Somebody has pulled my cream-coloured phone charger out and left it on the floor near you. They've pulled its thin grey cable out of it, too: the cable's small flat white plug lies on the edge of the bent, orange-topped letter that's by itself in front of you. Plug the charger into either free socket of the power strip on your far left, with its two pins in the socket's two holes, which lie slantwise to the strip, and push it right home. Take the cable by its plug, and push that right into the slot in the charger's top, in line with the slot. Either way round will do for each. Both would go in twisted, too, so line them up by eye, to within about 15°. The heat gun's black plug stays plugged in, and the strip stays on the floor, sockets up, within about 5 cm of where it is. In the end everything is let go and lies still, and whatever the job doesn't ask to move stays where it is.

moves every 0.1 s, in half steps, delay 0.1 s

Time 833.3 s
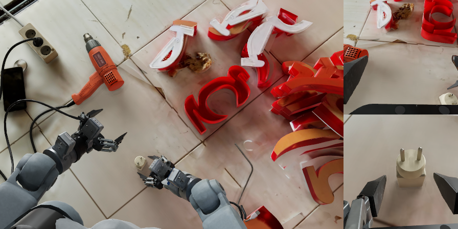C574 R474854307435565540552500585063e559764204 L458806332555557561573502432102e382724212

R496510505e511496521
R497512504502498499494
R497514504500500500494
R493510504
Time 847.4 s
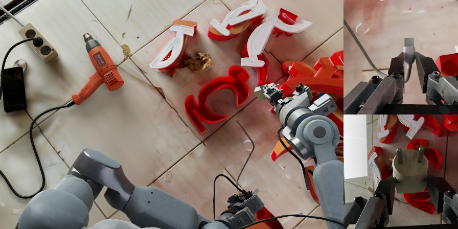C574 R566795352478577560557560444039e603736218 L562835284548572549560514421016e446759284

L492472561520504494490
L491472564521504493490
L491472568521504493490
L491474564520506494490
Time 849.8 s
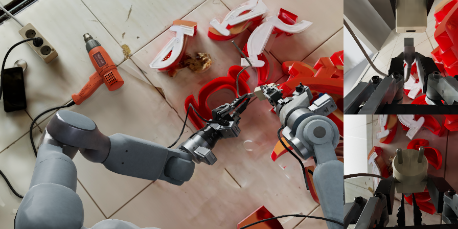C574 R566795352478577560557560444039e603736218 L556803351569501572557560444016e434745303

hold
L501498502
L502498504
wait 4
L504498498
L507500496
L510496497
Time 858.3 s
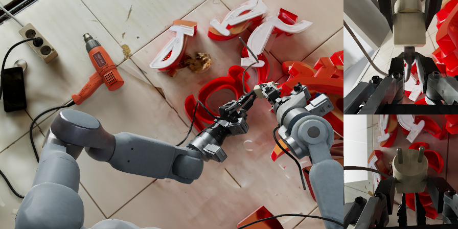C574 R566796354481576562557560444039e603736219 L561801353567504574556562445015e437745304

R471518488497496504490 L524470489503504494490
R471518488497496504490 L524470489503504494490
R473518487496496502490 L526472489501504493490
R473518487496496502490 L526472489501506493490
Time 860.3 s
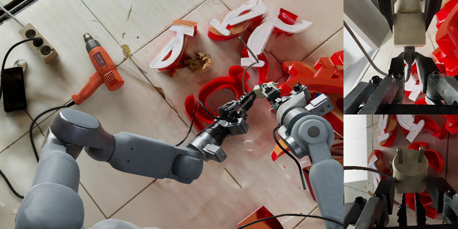C574 R566796354481576562557560444039e603736219 L561801353567504574557562445015e437745304

R475520486495496503490 L526472489502504495490
R475520486495496503490 L526472489502506495490
R473518487495494503490 L526472489502506492490
R473518487497494504490 L524470489502504492490
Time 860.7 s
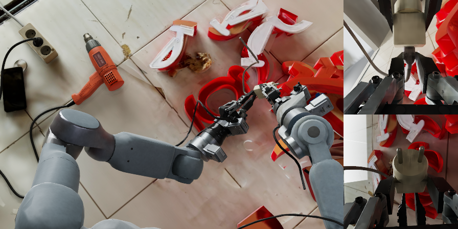C574 R566796354481576562557560444039e603736219 L561801353568504574556561445015e437745304

R473518487497496504490 L524472489503504494490
R474520485496496502490 L526472489502504495490
R474520485495496503490 L526472486502504495490
R475520486495496503490 L526472489502504495490
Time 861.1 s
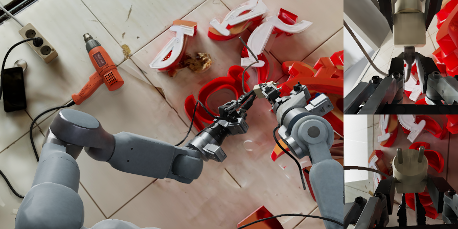C574 R566796354481576562557560444039e603736219 L561801353567504574556562445015e437745304

R475518486495496503490 L526472489502504492490
R473518487496496502490 L526472489502504492490
R473518487496496502490 L526472489502504492490
R473518487497496504490 L524472489502506495490
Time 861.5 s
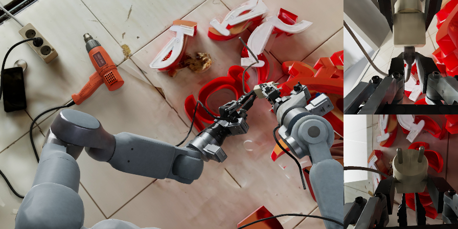C574 R566796354481576562557560444039e603736219 L561801353567504574557562445015e437745304

R473520487496496505490 L524472489502506495490
R473520487495496503490 L526472489502504495490
R473518487496494502490 L526472489503504494490
R473516487497494504490 L526470489502504492490
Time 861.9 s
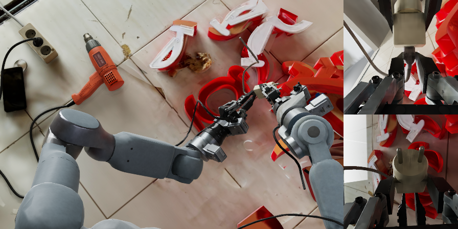C574 R566796354481576562557560444039e603736219 L561801353567504574556562445015e437745304

R475518486496496502490 L526472489502504492490
R475520486495496503490 L526472489501504493490
R472518486495496503490 L525472487502504495490
R472518486495494503490 L525472487502504495490
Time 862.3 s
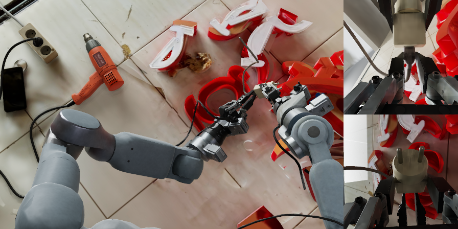C574 R566796354481576562557560444039e603736219 L561801353567504574556562445015e437745304

R473518487497494504490 L524472489502504492490
R471518488497496504490 L524472489502506492490
R472520486495496503490 L526472489502506495490
R472520486495496503490 L525472487502504495490
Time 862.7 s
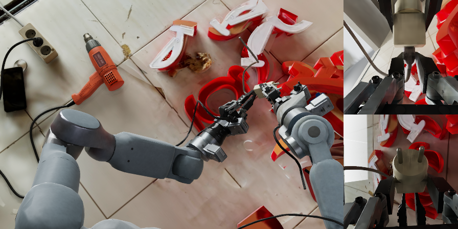C574 R566796354481576562557560444039e603736219 L561801353567504574556562445015e437745304

R471518488497496504490 L524470489502504492490
R471518488497496504490 L524470489502504492490
R473518487496496502490 L526472489502504495490
R473518487495496503490 L526472489502504495490
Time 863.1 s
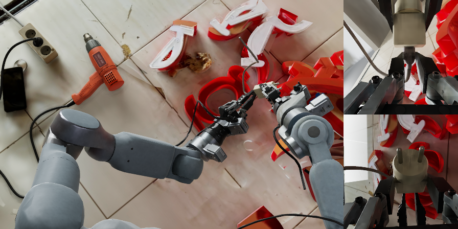C574 R566796354481576562557560444039e603736219 L561801353567504574556562445015e437745304

R473518487495494503490 L526472489502504492490
R473518487497494504490 L524472489502504492490
R473518487497496504490 L524472489503504494490
R472520486496496502490 L525472487502506495490
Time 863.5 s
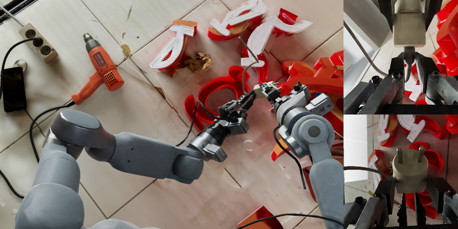C574 R566796354481576562557560444039e603736219 L561801353567504574557562446015e437745304

R474520485495496503490 L525472487502506495490
R472518486495496503490 L525472487501504493490
R473518487496496502490 L526472489502504492490
R473518487497496504490 L526472489503504494490
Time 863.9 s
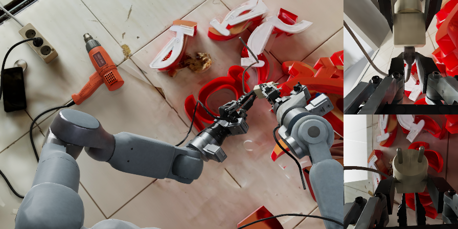C574 R566796354481576562557560444039e603736219 L561801353567504574557561445015e437745304

R473518487497496504490 L524472489502504495490
R472520486495496503490 L525472487502506495490
R473520487495494503490 L526472489501506493490
R473518487497494504490 L524470489502504492490
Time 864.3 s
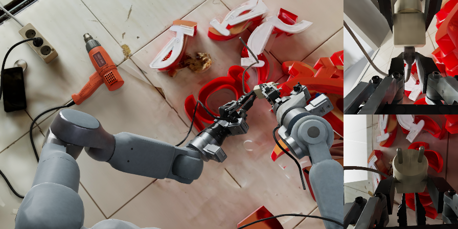C574 R566796354481576562557560444039e603736219 L561801353567504574556562445015e437745304

R473516487497496504490 L524470489502504492490
R475518486496496502490 L526472489503504494490
R475518486495496503490 L526472489503504494490
R475518486495496503490 L526472489502504495490
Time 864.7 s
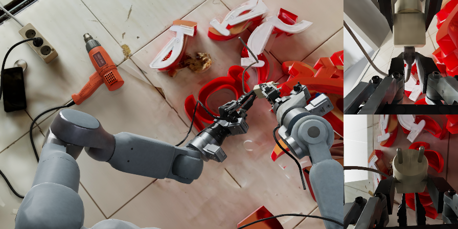C574 R566796354481576562557560444039e603736219 L561801353567504574557562445015e437745304

R473518487496496502490 L526472489502506495490
R473518487497496504490 L524472489502506492490
R471518488497496504490 L524472489502504492490
R473518487495496503490 L524472489502504495490
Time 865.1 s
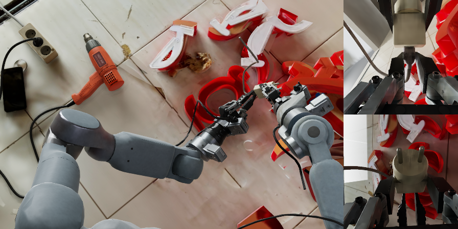C574 R566796354481576562557560444039e603736219 L561801353567504574557561445015e437745304

R472520486495496503490 L525472487502504495490
R473518487497494504490 L523472488503504494490
R471518488497494504490 L524472489502504492490
R474520485495496503490 L526474489501506493490
